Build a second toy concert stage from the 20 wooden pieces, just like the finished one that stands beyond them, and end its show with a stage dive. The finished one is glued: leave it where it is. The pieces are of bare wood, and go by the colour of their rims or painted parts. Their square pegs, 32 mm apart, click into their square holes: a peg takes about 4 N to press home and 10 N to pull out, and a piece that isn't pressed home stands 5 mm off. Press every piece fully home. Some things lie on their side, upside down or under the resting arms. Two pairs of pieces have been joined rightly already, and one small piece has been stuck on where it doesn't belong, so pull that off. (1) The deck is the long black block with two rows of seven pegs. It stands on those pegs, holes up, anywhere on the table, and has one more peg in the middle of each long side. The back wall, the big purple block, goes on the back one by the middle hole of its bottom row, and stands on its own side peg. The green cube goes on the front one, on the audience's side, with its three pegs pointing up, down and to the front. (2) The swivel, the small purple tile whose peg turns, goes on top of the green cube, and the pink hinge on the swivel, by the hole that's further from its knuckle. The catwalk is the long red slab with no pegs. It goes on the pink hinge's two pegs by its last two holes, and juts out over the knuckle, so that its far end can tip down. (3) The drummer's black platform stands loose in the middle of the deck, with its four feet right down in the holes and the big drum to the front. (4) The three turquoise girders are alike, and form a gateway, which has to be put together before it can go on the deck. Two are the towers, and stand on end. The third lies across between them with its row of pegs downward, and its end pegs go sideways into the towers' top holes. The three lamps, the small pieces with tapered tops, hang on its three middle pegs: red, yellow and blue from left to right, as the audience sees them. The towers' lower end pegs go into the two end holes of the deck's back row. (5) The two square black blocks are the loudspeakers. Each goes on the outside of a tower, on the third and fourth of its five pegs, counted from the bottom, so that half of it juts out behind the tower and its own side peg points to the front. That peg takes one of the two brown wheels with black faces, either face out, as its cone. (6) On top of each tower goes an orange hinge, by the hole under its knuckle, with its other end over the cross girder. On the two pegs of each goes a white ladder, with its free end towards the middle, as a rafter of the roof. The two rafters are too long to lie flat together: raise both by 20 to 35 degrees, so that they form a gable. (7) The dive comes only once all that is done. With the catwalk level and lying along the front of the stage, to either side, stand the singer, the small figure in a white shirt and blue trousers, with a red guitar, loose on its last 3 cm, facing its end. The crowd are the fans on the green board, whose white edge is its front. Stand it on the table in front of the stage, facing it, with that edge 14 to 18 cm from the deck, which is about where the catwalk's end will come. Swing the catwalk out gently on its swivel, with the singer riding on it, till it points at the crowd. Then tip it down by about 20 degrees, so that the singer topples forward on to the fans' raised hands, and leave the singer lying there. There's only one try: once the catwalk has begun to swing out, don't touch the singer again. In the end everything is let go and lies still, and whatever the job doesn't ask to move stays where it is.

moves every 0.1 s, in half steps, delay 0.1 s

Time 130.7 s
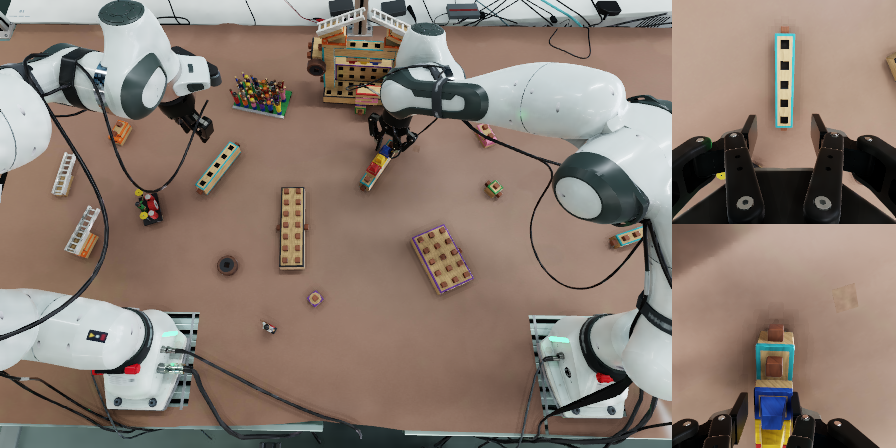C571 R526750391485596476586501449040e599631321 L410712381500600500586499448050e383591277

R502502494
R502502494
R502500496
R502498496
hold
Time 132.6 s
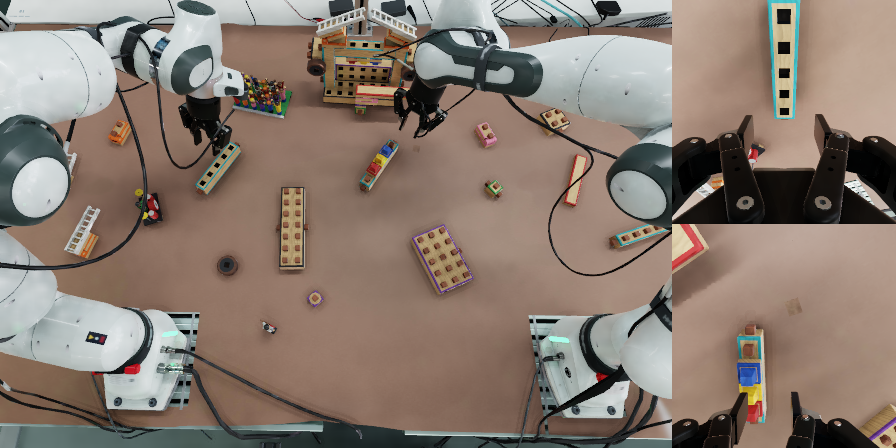C571 R546726392484596478584502446040e612613312 L412733382477591465585501447055e391604309

R692474452512492490500 L506564516480500510500
R688472454512492490500 L502532508490500504500
R684468455514492490500 L498506504494500502500
R682464457514492490500 L498492504
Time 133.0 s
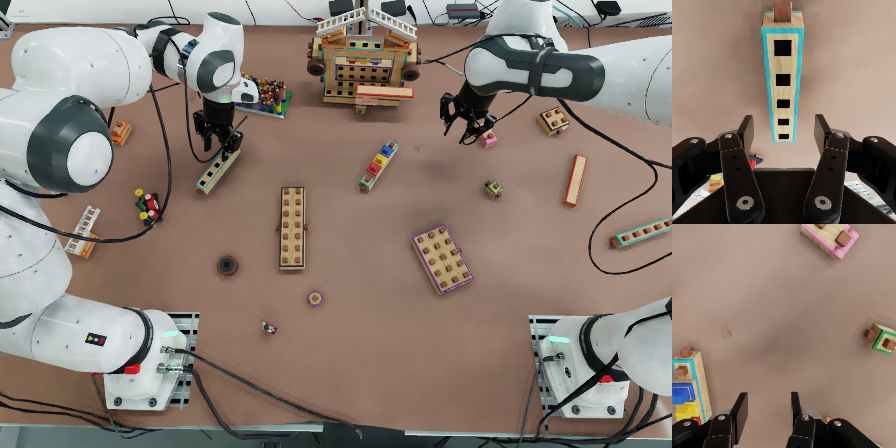C571 R571724386487597481584501446040e622602302 L413742383474587459585500447055e394613320

R680462459514492490500 L498490504
R678462461514492492500 L498492502
R678462463514492492500 L496494500
R674462467512492492500 L498496502
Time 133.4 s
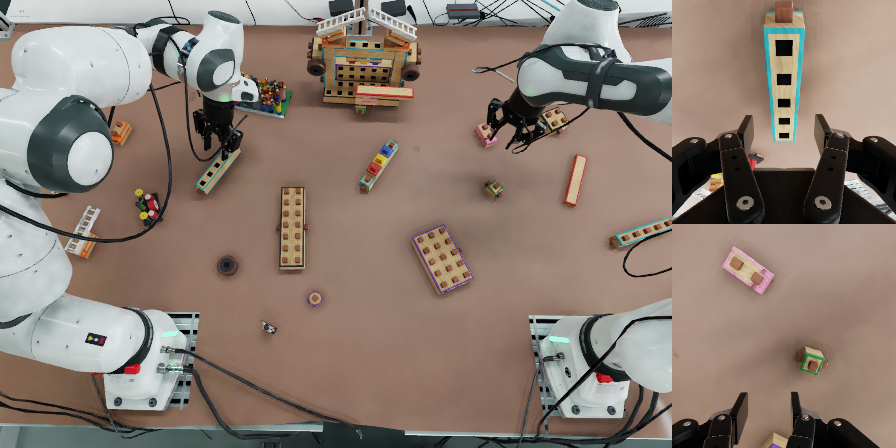C571 R601719379491599486584501446040e634594288 L412741383474587458585500447055e394613320

R670462469512492492500
R650464475512492494500 L504502502
R634466479510492494500 L504506500
R606470485508492494500 L504506500
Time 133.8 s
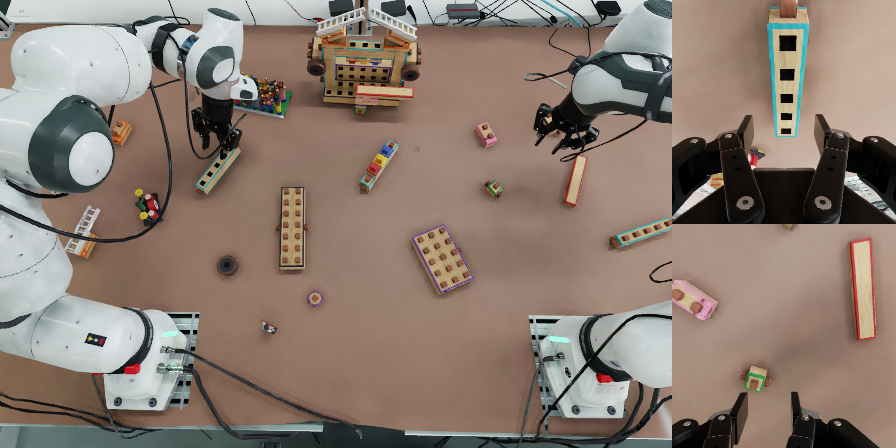C571 R622716375492599490584501446040e641591279 L412740384474587458585500447055e394613320

R586474493508492494500 L502508500
R556478500506492494500 L502506502
R534484506504492496500 L502504502
R522486510504492496500
